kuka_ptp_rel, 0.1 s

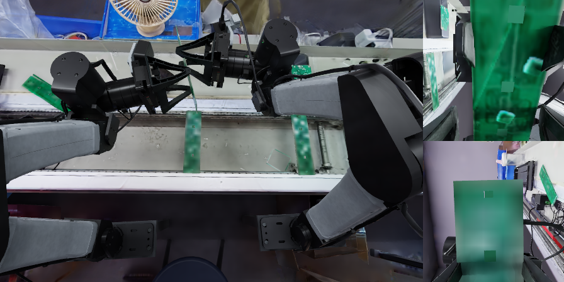R joints 17 109 49 63 -65 91, 362 38 313, 14 99 2, 4 2 -100, 43. L joints -6 94 30 64 72 -91, 309 38 306, 21 -98 0, 1 0 100, 62. Camera 57 5 682, 31 -4 -95, -4 -100 3

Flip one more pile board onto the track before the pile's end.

R: PTP_REL {A1 -0.17, A2 -0.51, A3 -0.22, A4 -1.18, A5 -0.04, A6 -0.35}
R: GRIP(33.0)
L: PTP_REL {A1 0.33, A2 -0.77, A3 -0.13, A4 -1.22, A5 -0.32, A6 0.90}
L: GRIP(62.4)
